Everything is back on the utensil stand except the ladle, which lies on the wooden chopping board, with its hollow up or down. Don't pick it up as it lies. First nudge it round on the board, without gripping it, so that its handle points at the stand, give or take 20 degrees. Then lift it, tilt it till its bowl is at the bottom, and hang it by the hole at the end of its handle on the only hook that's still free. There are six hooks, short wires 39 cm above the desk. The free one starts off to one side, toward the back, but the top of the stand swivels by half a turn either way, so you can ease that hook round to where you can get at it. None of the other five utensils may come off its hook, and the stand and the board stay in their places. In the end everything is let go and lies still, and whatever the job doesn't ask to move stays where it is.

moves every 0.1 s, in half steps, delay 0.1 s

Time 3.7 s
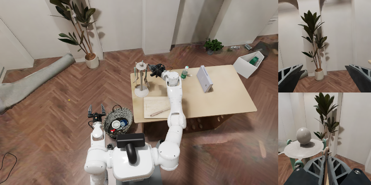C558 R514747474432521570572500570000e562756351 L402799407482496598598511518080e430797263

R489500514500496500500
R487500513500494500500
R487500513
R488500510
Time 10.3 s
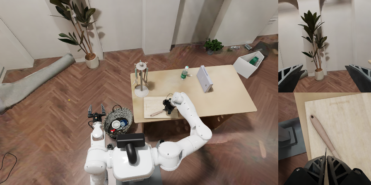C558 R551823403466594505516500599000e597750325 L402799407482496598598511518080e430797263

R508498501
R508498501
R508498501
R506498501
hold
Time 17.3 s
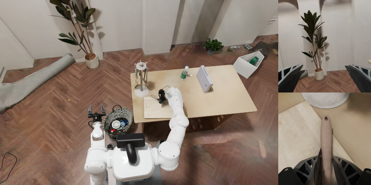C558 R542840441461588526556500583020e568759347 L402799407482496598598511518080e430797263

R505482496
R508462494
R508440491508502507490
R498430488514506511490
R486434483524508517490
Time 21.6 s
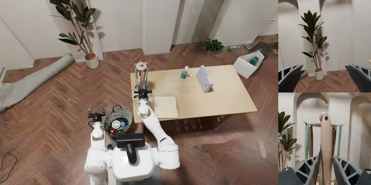C558 R503764447497486599600497503020e548794318 L402799407482496598598511518080e430797263

R497508515504500502490
R497508515508500501490
R497508515511500501490
R495508517514498501490
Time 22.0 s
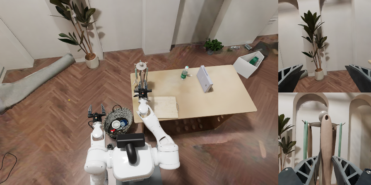C558 R503765450498480598600498502019e547793320 L402799407482496598598511518080e430797263

R495508517517498502490
R495508517517500502490
R495508517517500502490
R495508517517500502490
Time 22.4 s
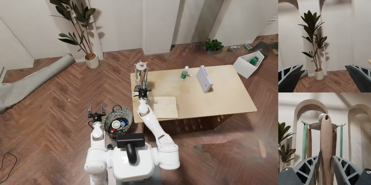C558 R502765453498467594600500502019e544792323 L402799407482496598598511518080e430797263

R497508515517500502490
R496508511511500501490
R497510513511500501490
R497510513516500500490
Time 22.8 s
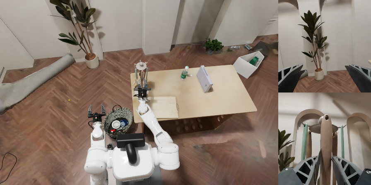C558 R502765456498456590600501503019e541790327 L402799407482496598598511518080e430797263

R497512513510500500490
R498512507
R500512503
R498512501
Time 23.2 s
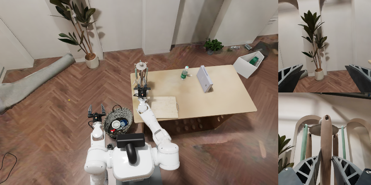C558 R502765457498451587600501503019e539788330 L402799407482496598598511518080e430797263

R498512501
R500512500
R501510502
R501510502
R501510502
R501510502
R501510502
R501510502
R501510502
R501510502
R501508502
R500506503
R499506506
R499504508
R501504507
R499500506
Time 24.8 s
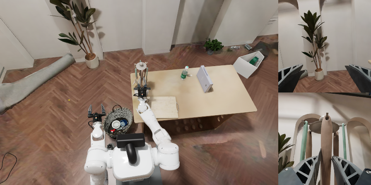C558 R501766458498452588600500503019e538788330 L402799407482496598598511518080e430797263

hold
hold
hold
hold
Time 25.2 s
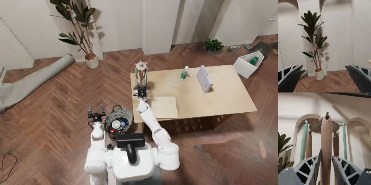C558 R501766459498452588600501503019e538787331 L402799407482496598598511518080e430797263

R500498500500500500518
R500498500500500500517
R500498500501500502514
R499494498
R499494498
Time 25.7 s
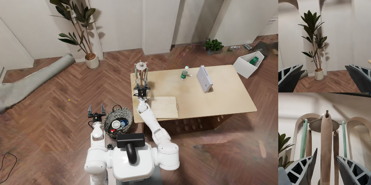C558 R501767459498452588600501503035e538787331 L402799407482496598598511518080e430797263

R500494500
R500496500
R501496492
R502498483
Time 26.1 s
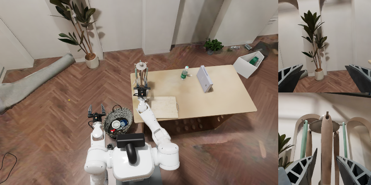C558 R501766458498452588600502503035e538788330 L402799407482496598598511518080e430797263

R507498464
R512496452
R510482443500500497514
R509468438500500497514
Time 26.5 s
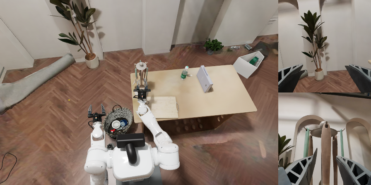C558 R502764450498452588600501502041e542792323 L402799407482496598598511518080e430797263

R510460436502500499519
R511460437500500500512
R508478462500500500507
R504494486
